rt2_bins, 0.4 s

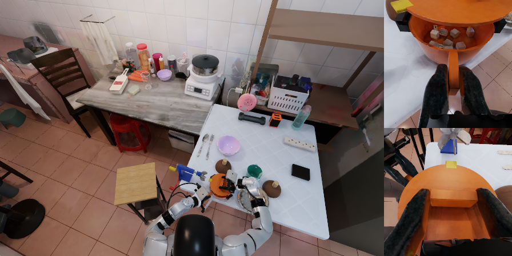R 329 -135 111, 25 80 -55, 95 -32 -3, 50. L 283 -70 45, 47 -73 -49, -83 -56 3, 10. Camera -66 -7 1034, 65 4 -76, 4 -100 -2

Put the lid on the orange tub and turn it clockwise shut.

0 129 127 112 130 126 126 226 128 128 128 128 128 128 255
